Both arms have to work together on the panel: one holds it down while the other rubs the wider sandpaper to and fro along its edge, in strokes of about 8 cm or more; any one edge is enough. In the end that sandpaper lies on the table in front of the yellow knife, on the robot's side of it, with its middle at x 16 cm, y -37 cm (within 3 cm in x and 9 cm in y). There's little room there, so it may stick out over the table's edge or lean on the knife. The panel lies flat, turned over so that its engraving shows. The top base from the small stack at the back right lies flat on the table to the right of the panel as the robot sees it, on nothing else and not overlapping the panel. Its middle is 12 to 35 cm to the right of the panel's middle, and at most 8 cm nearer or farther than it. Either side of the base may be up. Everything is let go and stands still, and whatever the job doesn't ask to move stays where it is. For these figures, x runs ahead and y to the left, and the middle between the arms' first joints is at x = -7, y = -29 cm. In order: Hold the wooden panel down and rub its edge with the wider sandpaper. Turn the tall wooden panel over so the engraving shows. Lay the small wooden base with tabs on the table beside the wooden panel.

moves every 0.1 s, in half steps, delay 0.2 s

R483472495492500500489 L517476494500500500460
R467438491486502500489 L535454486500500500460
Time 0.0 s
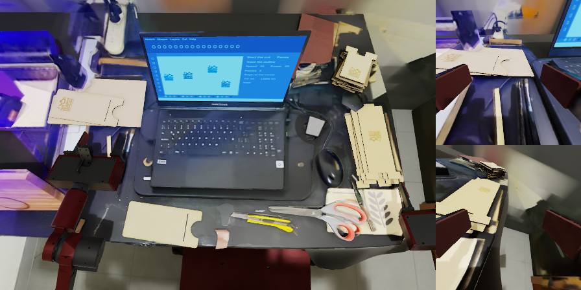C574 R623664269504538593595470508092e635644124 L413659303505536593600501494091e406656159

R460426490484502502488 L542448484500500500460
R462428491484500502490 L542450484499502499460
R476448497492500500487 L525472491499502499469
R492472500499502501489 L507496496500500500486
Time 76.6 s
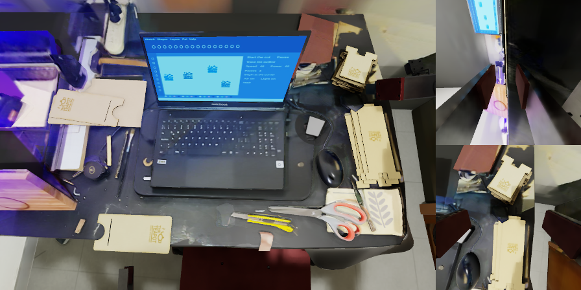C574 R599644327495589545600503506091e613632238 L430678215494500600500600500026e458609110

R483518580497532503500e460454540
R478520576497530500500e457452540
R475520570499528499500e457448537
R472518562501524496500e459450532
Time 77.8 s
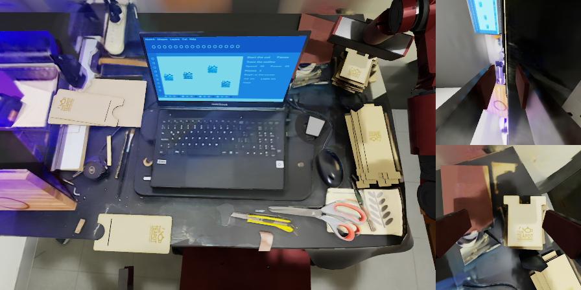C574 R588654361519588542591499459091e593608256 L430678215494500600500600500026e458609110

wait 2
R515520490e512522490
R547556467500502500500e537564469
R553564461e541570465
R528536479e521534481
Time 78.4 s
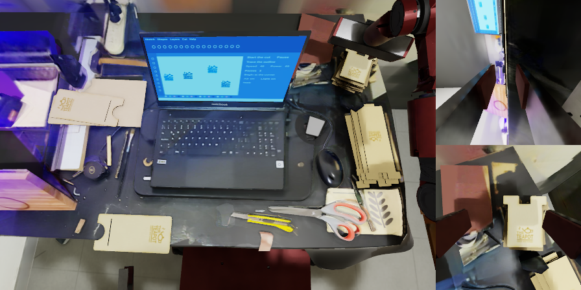C574 R589654361519588543592500460091e594609255 L430678215494500600500600500026e458609110

R504508496
hold
hold
hold
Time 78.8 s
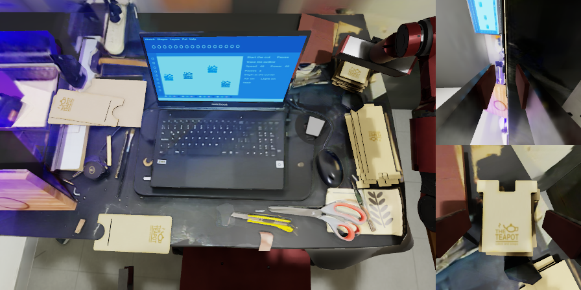C574 R596663355520589542591499458091e599618250 L430678215494500600500600500026e458609110

hold
R500502500500502500493
R499504501499502499493
R496506502498500496493
R496504502500500497494
R497504500500500500492
R499506501500500500493
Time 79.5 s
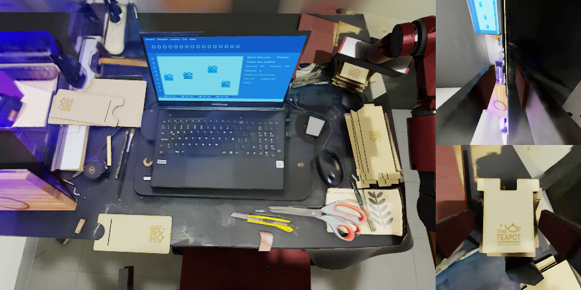C574 R596664355521588541591498458080e598617251 L430678215494500600500600500026e458609110

R499508501
R500504500
R501502499e487498499
R500502500e486498498
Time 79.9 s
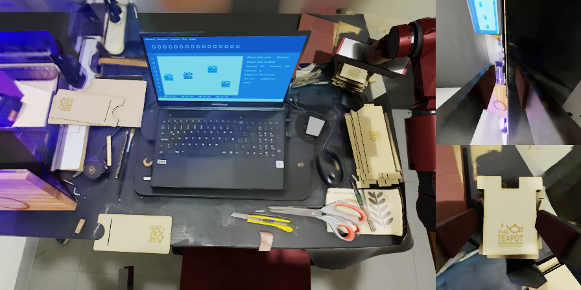C574 R595665356521588541591498458072e598617251 L430678215494500600500600500026e458609110

R497504500
R500504500
hold
R500504500
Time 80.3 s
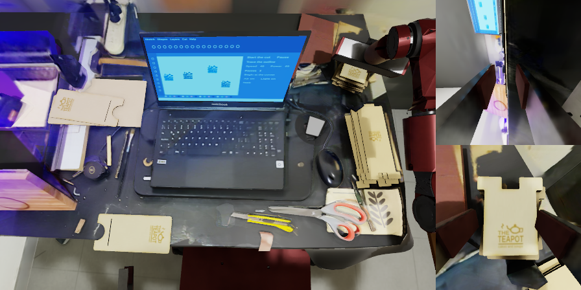C574 R595666356522588542591498458072e596617250 L430678215494500600500600500026e458609110

R500504500
R500504500
hold
hold
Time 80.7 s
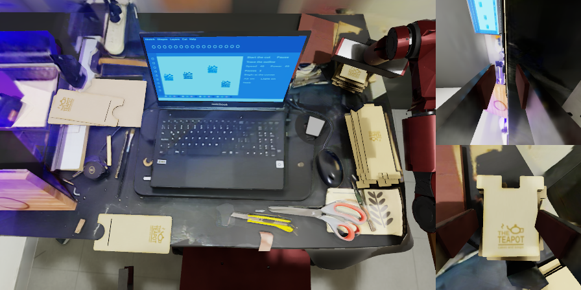C574 R595666356522588542591498458072e596617250 L430678215494500600500600500026e458609110

R500500500
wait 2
R500498500
R500494500
R500496500500500500516
R500500500500500500516
hold
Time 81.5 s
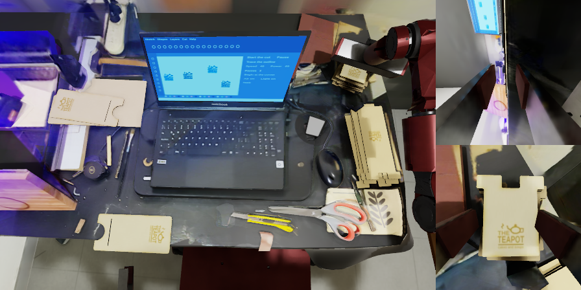C574 R595666356522588542591497458079e596617250 L430678215494500600500600500026e458609110

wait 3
R500502500
R500506500
R500504500
hold
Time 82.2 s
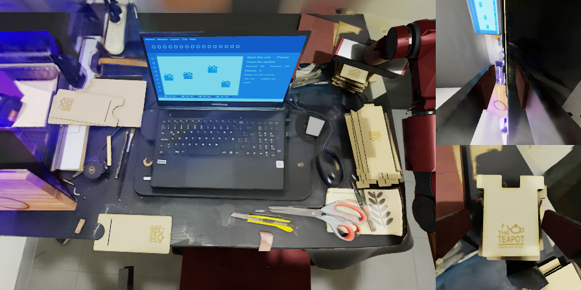C574 R595666356522588542591497458089e596617250 L430678215494500600500600500026e458609110

hold
R500500500500500500493
R500500500500500500493
R500500500500500500487
R500500500500500500487
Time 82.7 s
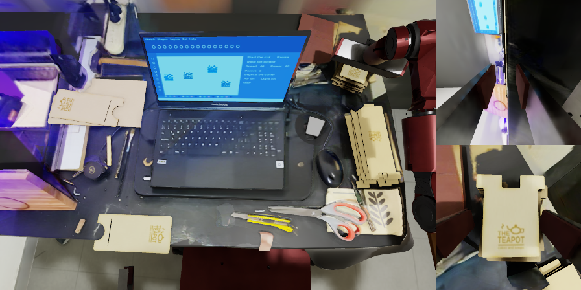C574 R595666356522588542591497458082e596617250 L430678215494500600500600500026e458609110

R500500500500500500487
R500500500500500500487
R500500500500500500488
R500500500500500500493
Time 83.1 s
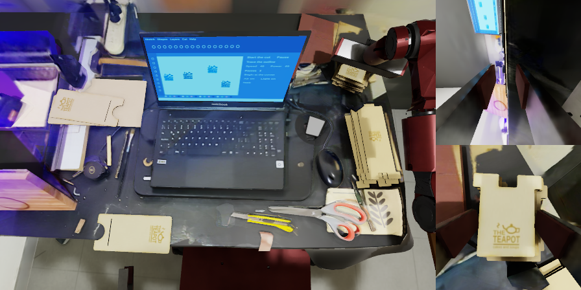C574 R595666356522588542591497458071e596617250 L430678215494500600500600500026e458609110

R500500500500500500493
R500500500500500500493
hold
hold
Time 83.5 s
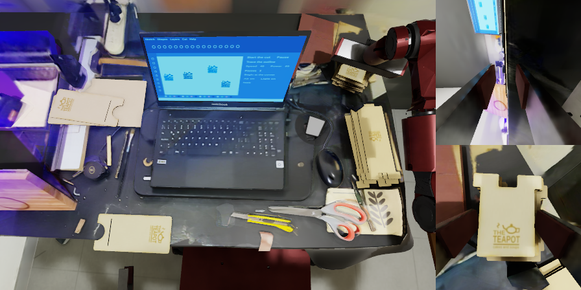C574 R595666356522588542591497458071e596617250 L430678215494500600500600500026e458609110

hold
R500476497
R500452494
R498436468500488500490
R495428438501474501490
R495430427500474503490
R496430428500474500490
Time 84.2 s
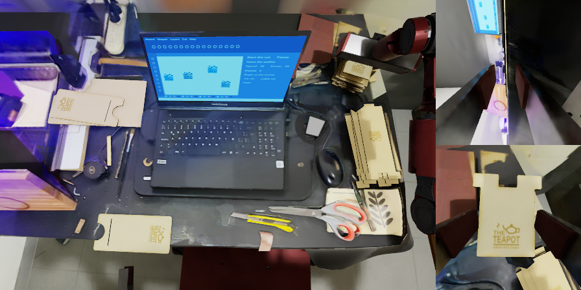C574 R594655351519588543594497465071e596619249 L430678215494500600500600500026e458609110

R496428428500474500490
R496426428500474503490
R496426428500474503490e504504496
R496426428501474501490e503498503
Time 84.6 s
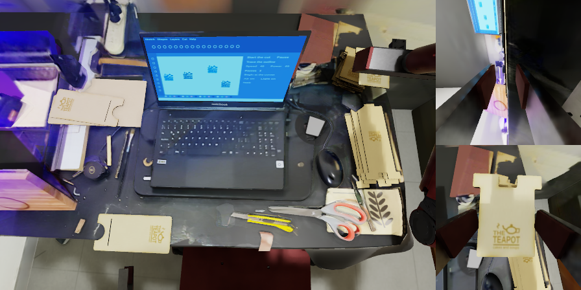C574 R592639335508588546599498486071e599626244 L430678215494500600500600500026e458609110

R493426428501474501490
R495426429500474500490
R499456460500486500490
R501490493
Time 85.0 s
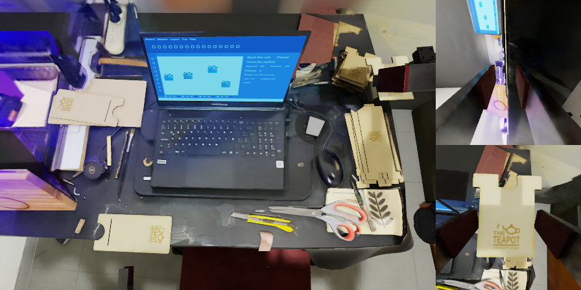C574 R591624319498589546600499506071e601625244 L430678215494500600500600500026e458609110

hold
hold
R489502500501496499490e497504497
R453512500504484496490e490510490
R405528496504468493490e481518485
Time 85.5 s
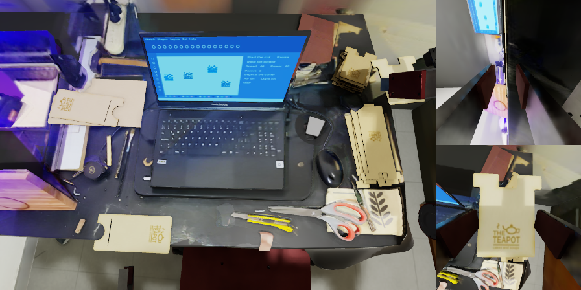C574 R591620316496588547599499511071e602624246 L430678215494500600500600500026e458609110

R361544485502452489490e472522477
R325556468504442487490e467528471
R297570442504434490490e462532464
R283582409501428493490e462534459
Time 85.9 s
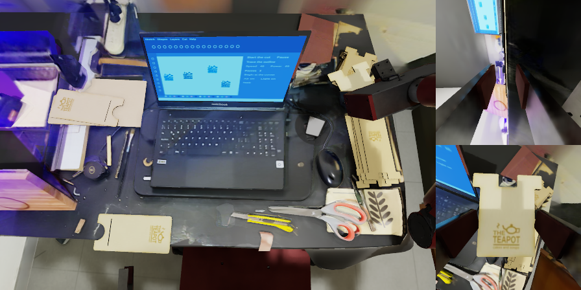C574 R567627314488588547592492538071e598628242 L430678215494500600500600500026e458609110

R281590377497426497490e462532456
R290592350494426500490e463530455
R312590329493430502490e466528457
R340582320490438505490e470524459
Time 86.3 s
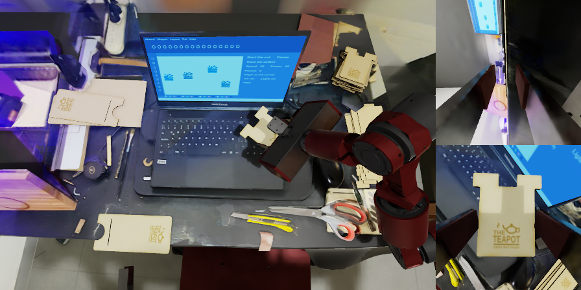C574 R521646292469588535558489580071e590634234 L430678215494500600500600500026e458609110

R371572325487446505490e472520463
R406558349489456503490e478514471
R437540383492468503490e485510478
R467522430496482502490e491506486
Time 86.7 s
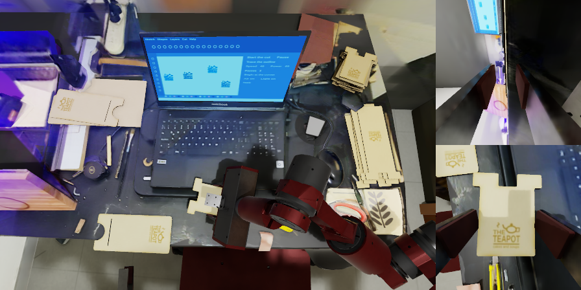C574 R489663255456589511518497598071e584639225 L430678215494500600500600500026e458609110

R488508475499494501490e497502494
R498500496
hold
hold
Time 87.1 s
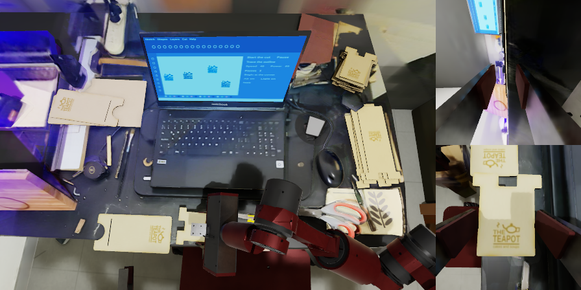C574 R482667242454589503506500600071e582641223 L430678215494500600500600500026e458609110

hold
R500504500
R500506500
R500506500
R500508500
R500508500
R500506500
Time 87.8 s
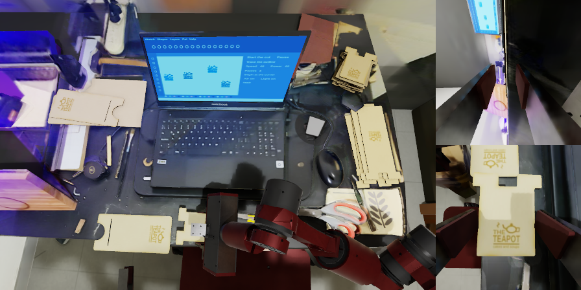C574 R482668242453588503506500600071e582641222 L430678215494500600500600500026e458609110

R500506500
R500508500
R501508501
R500508500
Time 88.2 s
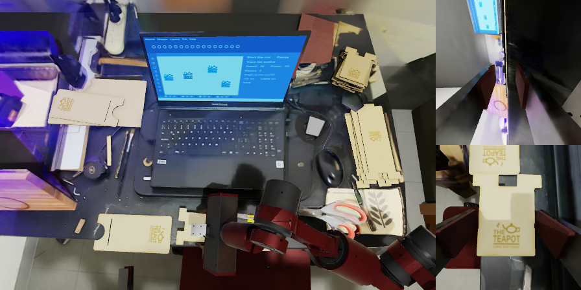C574 R482669242453588503506500600071e582641222 L430678215494500600500600500026e458609110

R500508500
R500506500
R500506500
R500508500
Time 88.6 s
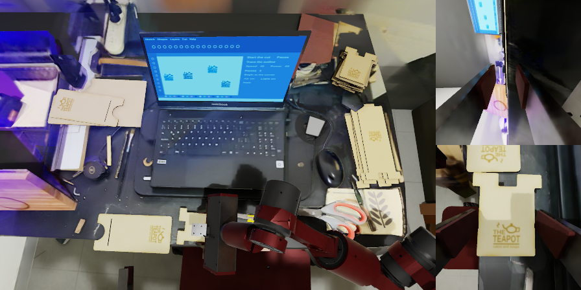C574 R482671242453588502506500600071e583642221 L430678215494500600500600500026e458609110

R501508501
R501508501
R500508500
R500506500
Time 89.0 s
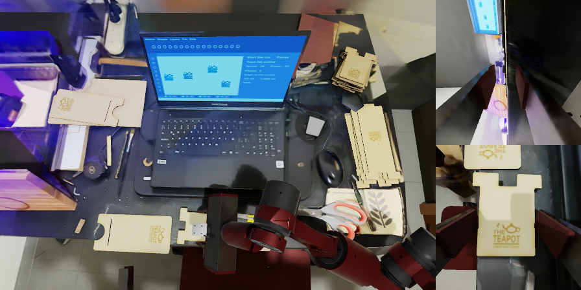C574 R482672242453588503506500600071e583642221 L430678215494500600500600500026e458609110

R500506500
R500508500
R500508500
R500506500
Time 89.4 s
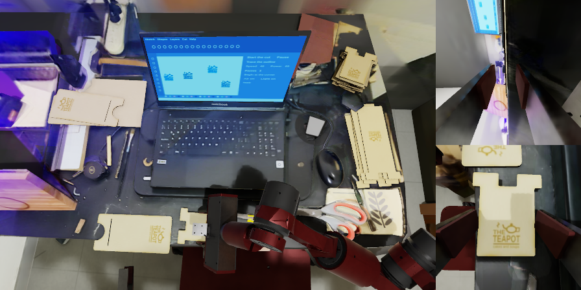C574 R482674242453588502506500600071e584643220 L430678215494500600500600500026e458609110

R501506501
R501508501
R500506500e495506487
R500506500e494504489
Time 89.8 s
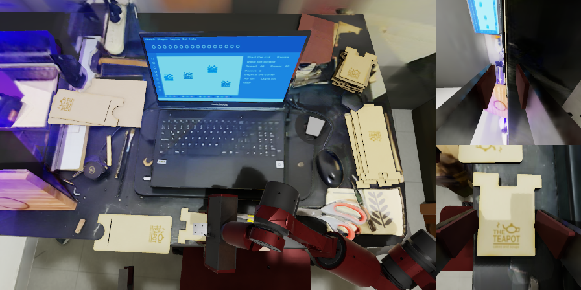C574 R482675242453588503506500600071e584643220 L430678215494500600500600500026e458609110

R500506500
R500504500
R500504500
R500504500
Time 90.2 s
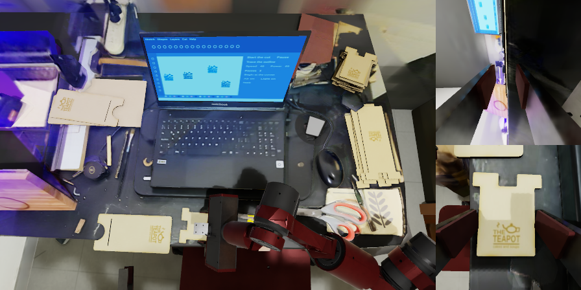C574 R482676242453588503506500600071e584644218 L430678215494500600500600500026e458609110

R500504500
R500500500
R500500500
hold
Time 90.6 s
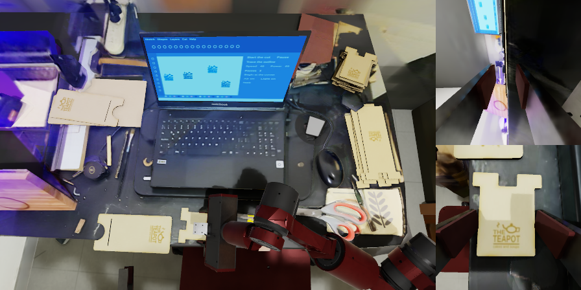C574 R481677242453588503506500600071e584644218 L430678215494500600500600500026e458609110

hold
R500500500500500500514
R500502500500500500514
R500500500500500500505
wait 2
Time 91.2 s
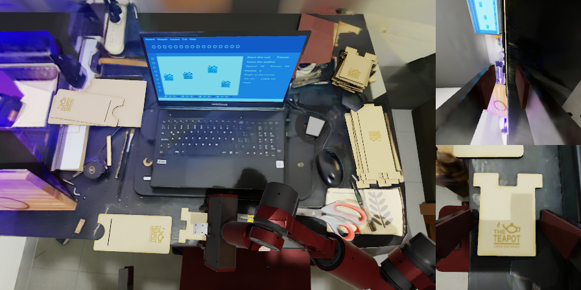C574 R481677242453588503506500600084e584644218 L430678215494500600500600500026e458609110

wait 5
R503478500
R508454500
R520436499
R530428498
R534424499
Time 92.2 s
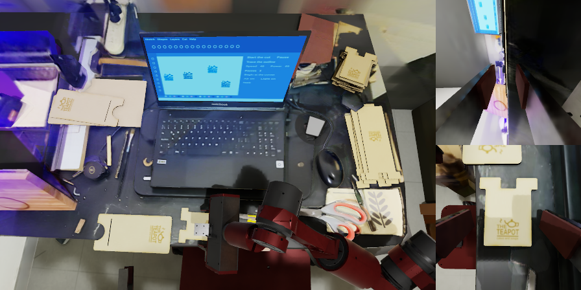C574 R483671241454589502506500600084e583643220 L430678215494500600500600500026e458609110

R535422500
R521456501
R504492501
R500500500
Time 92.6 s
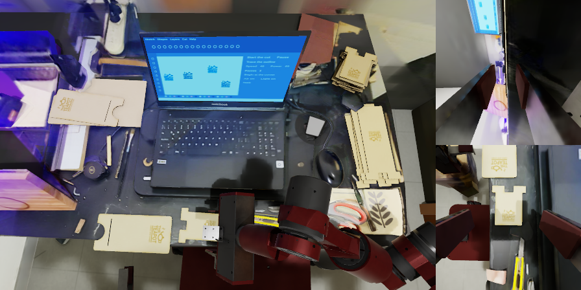C574 R490655241453588503505500600084e583640225 L430678215494500600500600500026e458609110

hold
hold
hold
hold
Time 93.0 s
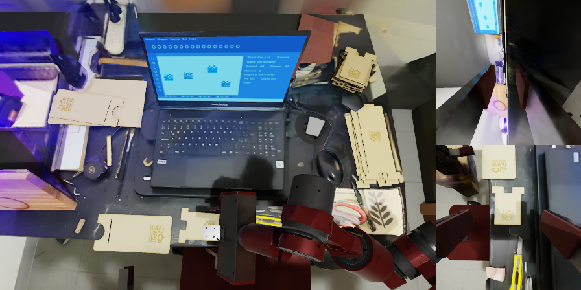C574 R490654241453588503505500600084e583639226 L430678215494500600500600500026e458609110

hold
hold
hold
hold
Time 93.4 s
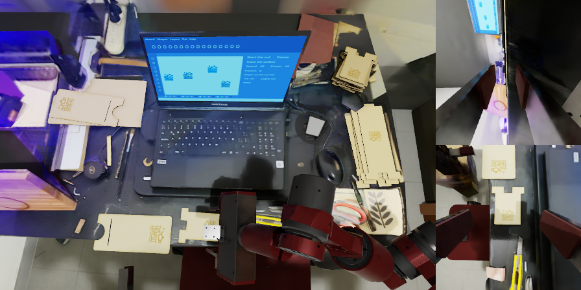C574 R490654241453588503506500600084e583639226 L430678215494500600500600500026e458609110

hold
hold
hold
hold
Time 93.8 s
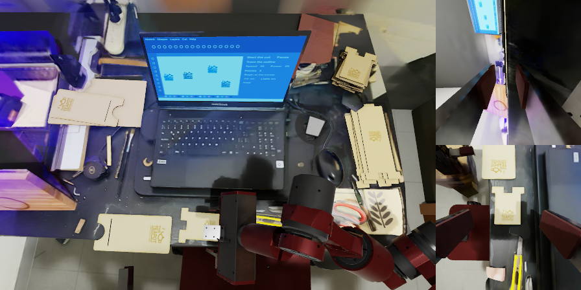C574 R490654241453588503506500600084e583639226 L430678215494500600500600500026e458609110

done
